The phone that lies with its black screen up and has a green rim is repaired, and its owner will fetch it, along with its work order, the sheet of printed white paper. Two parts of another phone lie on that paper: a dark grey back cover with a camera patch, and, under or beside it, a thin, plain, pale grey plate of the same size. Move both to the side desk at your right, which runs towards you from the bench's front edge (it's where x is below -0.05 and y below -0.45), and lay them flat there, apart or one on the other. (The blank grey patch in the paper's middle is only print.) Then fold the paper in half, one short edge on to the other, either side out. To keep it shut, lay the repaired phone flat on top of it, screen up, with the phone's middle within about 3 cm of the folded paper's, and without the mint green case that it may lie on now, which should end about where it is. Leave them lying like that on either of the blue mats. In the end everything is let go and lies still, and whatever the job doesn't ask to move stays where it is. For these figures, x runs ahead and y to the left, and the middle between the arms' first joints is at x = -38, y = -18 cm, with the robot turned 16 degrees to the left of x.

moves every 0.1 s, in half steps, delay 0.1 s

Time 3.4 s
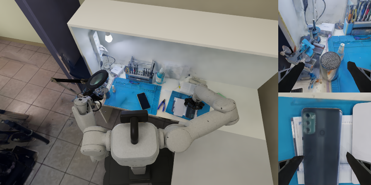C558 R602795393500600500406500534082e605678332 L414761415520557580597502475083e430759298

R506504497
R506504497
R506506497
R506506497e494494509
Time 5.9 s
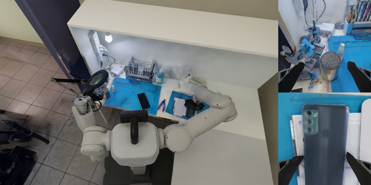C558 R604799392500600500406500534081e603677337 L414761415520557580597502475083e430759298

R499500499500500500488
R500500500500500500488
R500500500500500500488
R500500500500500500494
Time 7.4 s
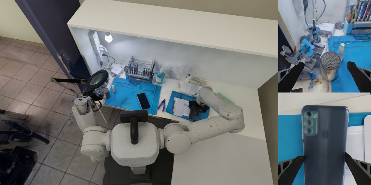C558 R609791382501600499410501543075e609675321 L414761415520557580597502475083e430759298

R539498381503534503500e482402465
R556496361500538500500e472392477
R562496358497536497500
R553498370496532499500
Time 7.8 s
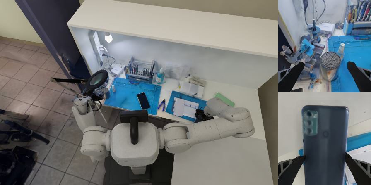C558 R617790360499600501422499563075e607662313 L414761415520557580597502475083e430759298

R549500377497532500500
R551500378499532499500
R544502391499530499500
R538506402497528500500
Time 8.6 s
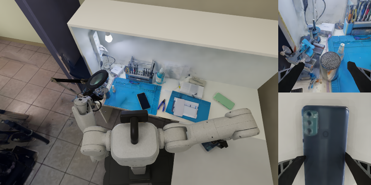C558 R631795324500600501448499585075e605656308 L414761415520557580597502475083e430759298

R504522496
R501506499
R504500501
hold
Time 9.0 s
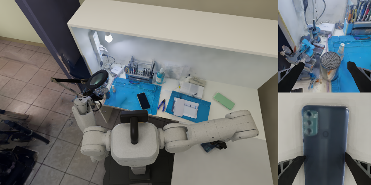C558 R631799324500600500448499585075e606659308 L414761415520557580597502475083e430759298

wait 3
R501502499
R500504500
R500504500
R500504500
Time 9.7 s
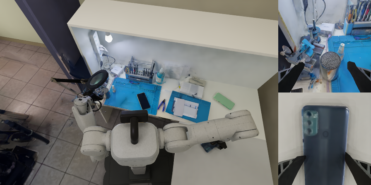C558 R631800324500600500448500585075e606659309 L414761415520557580597502475083e430759298

hold
R500504500
R501504501
R500504500
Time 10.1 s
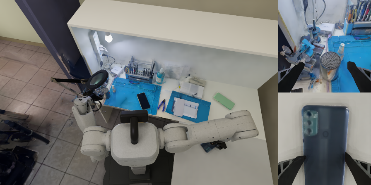C558 R631800324500600500448500585075e607660309 L414761415520557580597502475083e430759298

R500504500
R501504499
R501504499
R500500500
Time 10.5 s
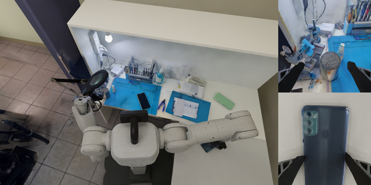C558 R632801324500600500448500585075e607661309 L414761415520557580597502475083e430759298

hold
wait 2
R500500500500500500514
R500500500500500500508
R500500500500500500506
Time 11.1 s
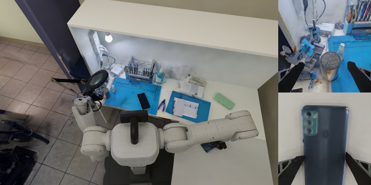C558 R632801324500600500448500585079e607660309 L414761415520557580597502475083e430759298

hold
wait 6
R496474504
R493448510
R472446543500490500500
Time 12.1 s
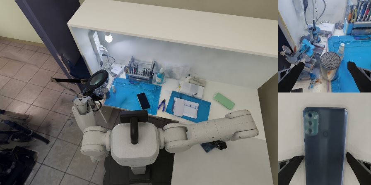C558 R631797324501600500448500585082e606658309 L414761415520557580597502475083e430759298

R451458569501478501500
R432474594503472503500
R428486601501472501500
R421494605501472501500
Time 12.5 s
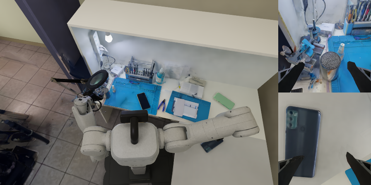C558 R622790338501600500436501577082e603653310 L414761415520557580597502475083e430759298

R421496602501470501500
R420494603500470503500
R423494603500472503500
R425492606503472503500
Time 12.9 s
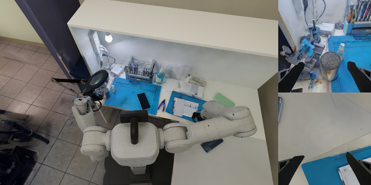C558 R607789358501600499421501561082e606660312 L414761415520557580597502475083e430759298

R427492605503472503500
R430494599501474501500
R456496564501484501500e509554523
R459496561503484503500e489510554
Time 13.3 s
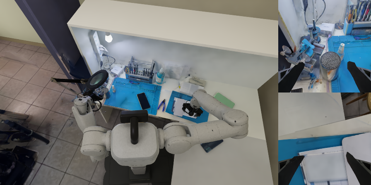C558 R593788378500600499411501545082e610674317 L414761415520557580597502475083e430759298

R468498544500486500500
R456502552500484500500
R448504572499478499500
R455518565499480499500
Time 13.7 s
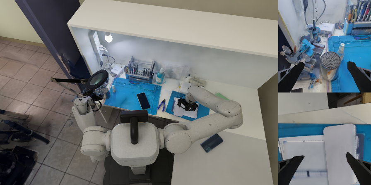C558 R585787390500600501406500535082e606673329 L414761415520557580597502475083e430759298

R470534541497486500500
R489542517
R494540509
R500526500
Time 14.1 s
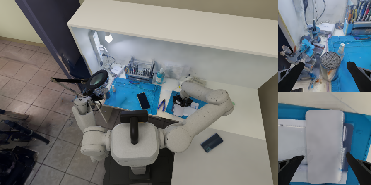C558 R579793398500600500404500527082e598673343 L414761415520557580597502475083e430759298

R500508500
hold
hold
R500502503
R500504503
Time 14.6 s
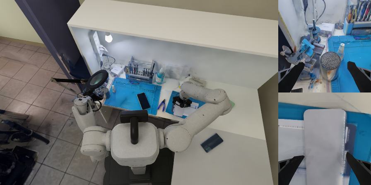C558 R579795397500600499404500527082e598674344 L414761415520557580597502475083e430759298

R501506501
R501506501
R500506500
R500506500
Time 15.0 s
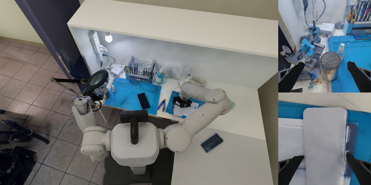C558 R580797398500600499404500527082e597675345 L414761415520557580597502475083e430759298

R500508500
R500508500
R500506500
R500506500
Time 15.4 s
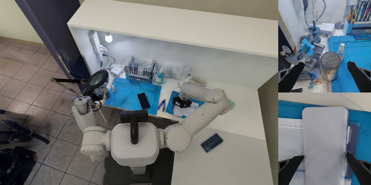C558 R580798398500600499404500527082e597675345 L414761415520557580597502475083e430759298

R499506501
R500504500
R500504500
R500504500
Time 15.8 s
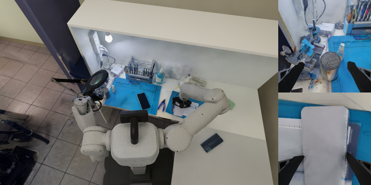C558 R579799398500600499404500527082e597676346 L414761415520557580597502475083e430759298

R500504500
R500504500
R500504500
R500500500
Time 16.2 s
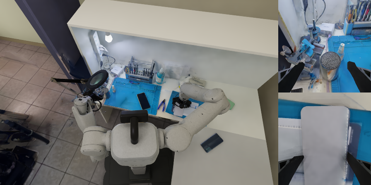C558 R579799398500600499404500527082e597676346 L414761415520557580597502475083e430759298

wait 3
R500498500500500500494
R500498500500500500494
R501500499500500500488
R500500497500500500488
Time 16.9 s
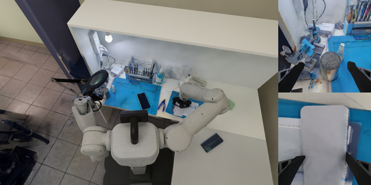C558 R579799398500600499404500527077e597676346 L414761415520557580597502475083e430759298

R500500497500500500494
R500500497500500500494
R500500500500500500494
R500500500500500500504
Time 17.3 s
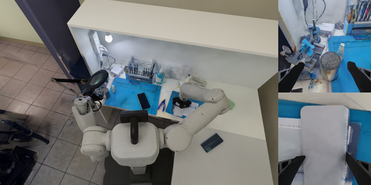C558 R579799398500600500404500527077e597675345 L414761415520557580597502475083e430759298

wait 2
R503476497
R503452494
R504452473501510501500
R510464448501520501500
R520484412499530501500
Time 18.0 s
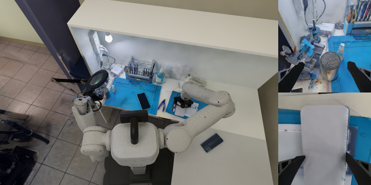C558 R581792393501600499405501531077e601674337 L414761415520557580597502475083e430759298

R522494395501534501500
R517498409501528501500e546546377
R498496439503522506500e517504429
R515492428503526503500
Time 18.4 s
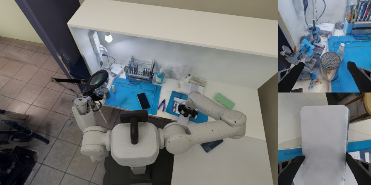C558 R586791373501600498414501551077e610677316 L414761415520557580597502475083e430759298

R528496398501534501500
R541496380499536496500
R535498374499538499500
R532498377497538500500
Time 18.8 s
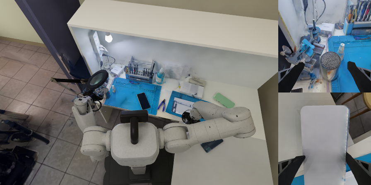C558 R592791354500600501429499570077e606659312 L414761415520557580597502475083e430759298

R528504395497532500500
R522508415500528500500
R514522446500518500500
R507534470499508499500
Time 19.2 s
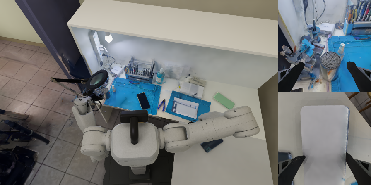C558 R597792334500600500446500584077e602651309 L414761415520557580597502475083e430759298

R503538489
R501536496
R503522500
R503508503
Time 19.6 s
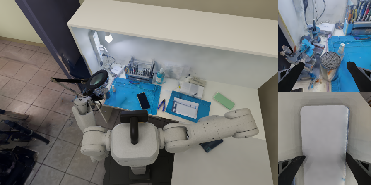C558 R597799332500600500448500585077e605656310 L414761415520557580597502475083e430759298

R503500503
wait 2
R501502501
R501504501
R501504501
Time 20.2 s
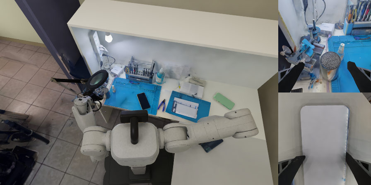C558 R597800332500600500448500585077e605657310 L414761415520557580597502475083e430759298

R501504501
R501504501
R503504500
R503504500
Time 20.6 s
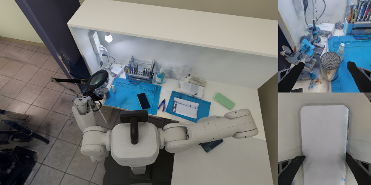C558 R597800332500600500448500585077e606658310 L414761415520557580597502475083e430759298

R500506500
R500506500
R500500500
hold
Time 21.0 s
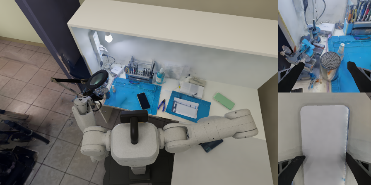C558 R597801332500600500448500585077e606659310 L414761415520557580597502475083e430759298

R500498500
hold
R500500500500500500514
R499500499500500500506
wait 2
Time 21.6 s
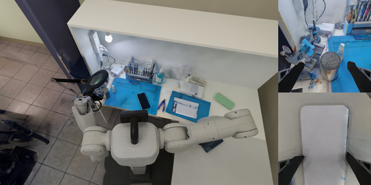C558 R597801332500600500448500585082e606658310 L414761415520557580597502475083e430759298

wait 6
R497474506500500500494
R496450510500500500494
R480448545501488501488
R468458575501476501488
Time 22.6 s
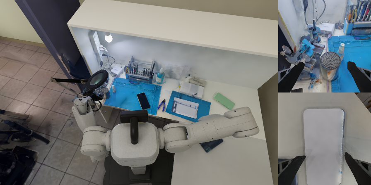C558 R597794333500600499447501585075e604654310 L414761415520557580597502475083e430759298

R456476603503472500488
R452490613503470500488
R448496618503468503488
R451498618503468503488
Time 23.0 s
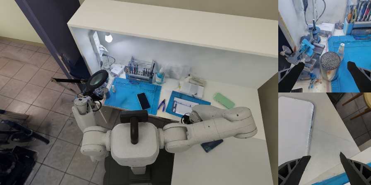C558 R588790352501600499430501572057e606661311 L414761415520557580597502475083e430759298

R451498618503470503488
R452498599503474503488
R471496575504486501488
R466496585504486504488
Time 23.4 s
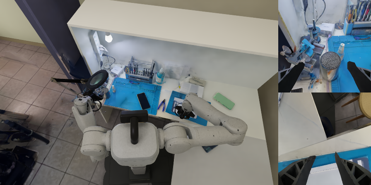C558 R580790371502600498416503554039e611691311 L414761415520557580597502475083e430759298

R449492613506476506492e446644565
R447492625506468503500
R451494618504470501500
R469506585503480500500e472504582
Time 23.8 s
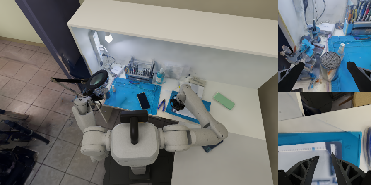C558 R571791391500600499408500538029e603720319 L414761415520557580597502475083e430759298

R480518559501486499500
R490530530500492500500
R494536514
R501522504e500492508
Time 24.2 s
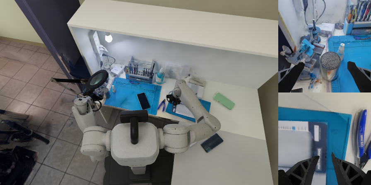C558 R567795402500600501404500529029e598722329 L414761415520557580597502475083e430759298

R499508499e506486508
R503498503
hold
hold
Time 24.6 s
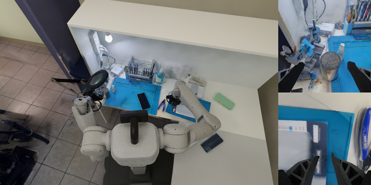C558 R567797401500600500404500529029e598721330 L414761415520557580597502475083e430759298

hold
R501500501
R501504501500502500500
R501506501
R501506501500502500500e507476510
R501506499e511470511
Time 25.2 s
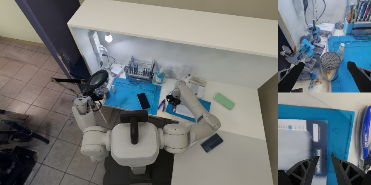C558 R566798402499600500405499530029e598721330 L414761415520557580597502475083e430759298

R508504500
R503504500
R503504500
R500504500e506482508
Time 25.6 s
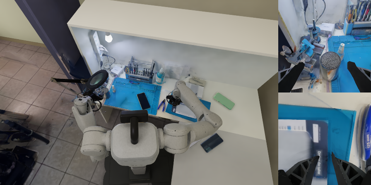C558 R567799402500600500405500531029e600718331 L414761415520557580597502475083e430759298

R500506497e504478510
R506502500
R503504500
R503504500
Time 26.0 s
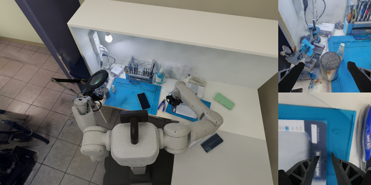C558 R567799402499600500405499531029e600715332 L414761415520557580597502475083e430759298

R501506499
R500500500
hold
hold
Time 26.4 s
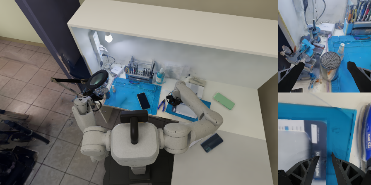C558 R567799402500600501405499531029e600715333 L414761415520557580597502475083e430759298

hold
R500502500500500500472
R500502500500500500472
R499502499500500500486
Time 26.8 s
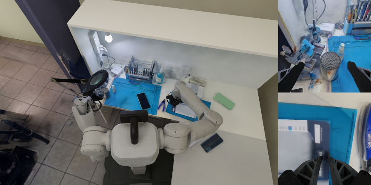C558 R567799402500600501405499531012e600715333 L414761415520557580597502475083e430759298

R501502499500500500492
R501502499500500500492
R501500499500500500492
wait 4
R484488504
R468476510
